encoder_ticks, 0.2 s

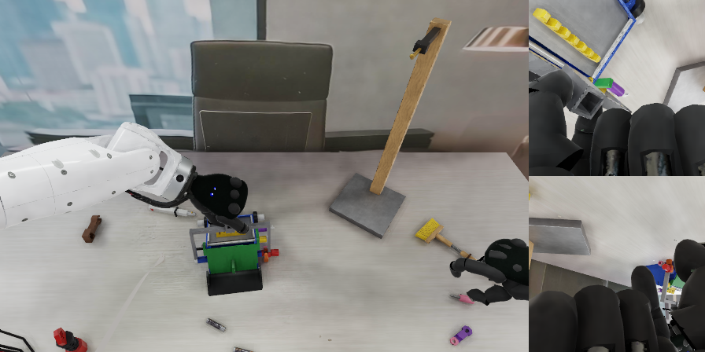R joints -45 -7 -5 -74 -51 -35 -59, 349 -390 129, -9 57 -82, -91 -38 -17, 24, tips -17 -131 192, -8 -161 192, -19 -117 104, -8 -115 99, 5 -116 88. L joints 17 -57 9 -67 87 -39 42, 482 49 133, -1 0 -100, 11 -99 0, 16, tips -13 142 197, -10 162 189, -13 122 113, 1 121 103, 13 122 90. Camera 90 -16 695, 69 -1 -73, -2 -100 0
1540,1963,1990,1206,1471,1652,1378,24,-17,-131,192,-8,-161,192,-19,-117,104,-8,-115,99,5,-116,88,2237,1401,2156,1287,3043,1603,2522,16,-13,142,197,-10,162,189,-13,122,113,1,121,103,13,122,90

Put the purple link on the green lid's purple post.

1536,1978,1984,1211,1413,1632,1383,27,-17,-131,192,-8,-161,191,-19,-117,104,-9,-115,98,5,-116,88,2237,1397,2156,1289,3043,1601,2524,0,-13,143,197,-11,163,190,-13,122,113,1,121,103,13,122,90
